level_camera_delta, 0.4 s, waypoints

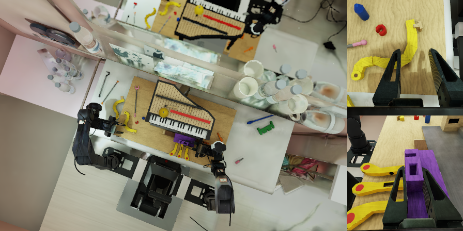R 71 1172 -83, -95 17 28, 28 0 96, 18. L -277 1172 -3, 74 64 -20, -30 5 -95, 33. Camera 1296, 0 100 6, 100 0 0

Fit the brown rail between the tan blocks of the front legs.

R481470525499510499487 L500500500500500500501
